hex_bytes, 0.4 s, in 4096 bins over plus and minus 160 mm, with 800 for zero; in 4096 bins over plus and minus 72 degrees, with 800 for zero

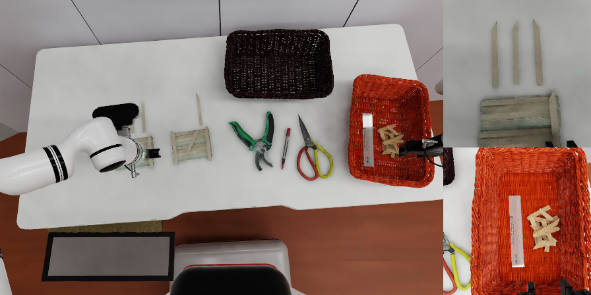R 433 693 189, 1 100 9, 99 0 -10, 35. L -222 818 218, -3 97 22, 99 1 12, 19. Camera 853, -2 96 28, 100 2 0

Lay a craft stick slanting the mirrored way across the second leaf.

800800800800800800737B0F75F8BF7FD7E880AAA8
